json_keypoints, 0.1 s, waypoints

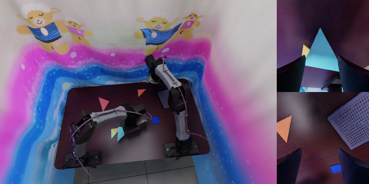R 424 -200 127, 25 -17 -95, -42 -91 5, 66. L 147 37 53, -3 4 -100, -95 -30 1, 58. Camera -162 -41 1000, 53 -3 -85, -10 -100 -2
{"right": {"points": [394.0, -179.5, 241.3, 441.6, -160.8, 124.5, 405.5, -239.1, 129.1]}, "left": {"points": [149.8, 32.4, 173.3, 109.5, 25.5, 53.9, 184.0, 49.1, 52.9]}}

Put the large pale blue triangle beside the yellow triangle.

{"right": {"points": [419.1, -126.0, 210.3, 473.8, -119.9, 95.4, 428.6, -192.7, 102.1]}, "left": {"points": [121.5, 36.3, 187.4, 84.9, 32.8, 67.5, 157.3, 40.9, 67.3]}}
